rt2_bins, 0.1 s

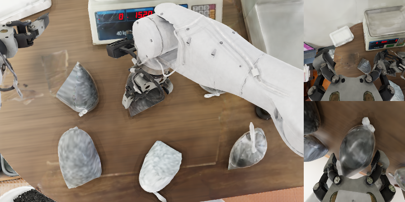R 427 15 40, -27 22 -94, 40 -86 -32, 109. L 555 244 288, 81 -11 -58, -15 -99 -3, 120. Camera 231 19 875, 21 -3 -98, -12 -99 0

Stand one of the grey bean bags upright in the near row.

0 128 128 128 128 128 128 111 128 128 128 128 128 128 0
